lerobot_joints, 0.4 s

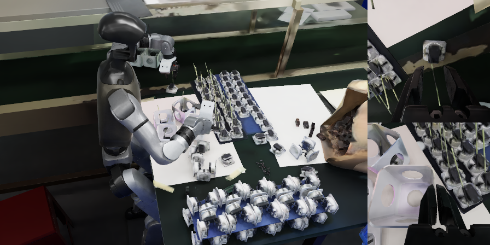R joints -43 -42 37 -7 36 44 29, 305 -20 65, 31 70 -64, 91 -42 -1, 2. L joints -17 82 -12 11 11 -29 -77, 223 309 68, 8 -7 -99, -91 41 -10, 29. Camera 21 -893 933, 16 71 -69, 98 -21 1
{"right_j1.pos": -43.4, "right_j2.pos": -41.9, "right_j3.pos": 36.7, "right_j4.pos": -7.4, "right_j5.pos": 36.1, "right_j6.pos": 43.9, "right_j7.pos": 28.6, "right_grip.pos": 3, "left_j1.pos": -17.3, "left_j2.pos": 82.2, "left_j3.pos": -12.1, "left_j4.pos": 11.2, "left_j5.pos": 10.7, "left_j6.pos": -29.5, "left_j7.pos": -76.5, "left_grip.pos": 36}

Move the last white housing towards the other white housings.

{"right_j1.pos": -43.8, "right_j2.pos": -41.4, "right_j3.pos": 36.8, "right_j4.pos": -7.3, "right_j5.pos": 36.1, "right_j6.pos": 44.6, "right_j7.pos": 28.0, "right_grip.pos": 19, "left_j1.pos": -17.3, "left_j2.pos": 82.2, "left_j3.pos": -12.1, "left_j4.pos": 11.3, "left_j5.pos": 10.7, "left_j6.pos": -29.6, "left_j7.pos": -76.5, "left_grip.pos": 43}
